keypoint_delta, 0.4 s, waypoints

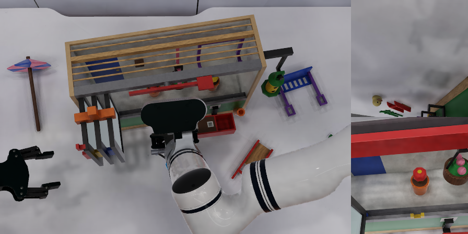R -11 766 209, -13 84 52, 99 6 15, 3. L -237 726 122, 84 50 22, -31 10 95, 54. Camera 868, 0 96 30, 100 0 0

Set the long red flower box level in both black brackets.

R491509503511499506502497505 L500500500499500504502499496
